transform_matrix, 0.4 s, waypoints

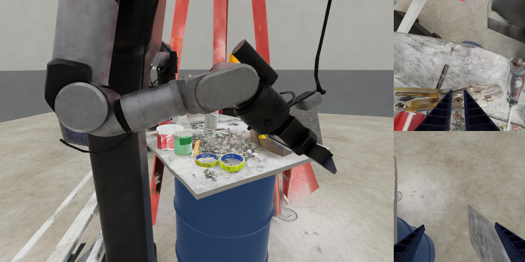R 441 -232 104, 79 10 -60, 14 -99 2, 103. L 75 370 68, 0 -1 -100, 75 66 -1, 19. Camera 129 -661 314, 8 95 -29, 100 -8 0
right matrix: 0.591 0.139 0.794 0.441 0.100 -0.990 0.098 -0.232 0.800 0.021 -0.599 0.104; gripper: 0.103
left matrix: -0.661 0.751 -0.003 0.075 0.751 0.661 -0.008 0.370 -0.004 -0.008 -1.000 0.068; gripper: 0.019

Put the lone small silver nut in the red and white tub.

left matrix: -0.930 0.368 -0.003 0.070 0.368 0.930 -0.003 0.397 0.002 -0.004 -1.000 0.050; gripper: 0.020
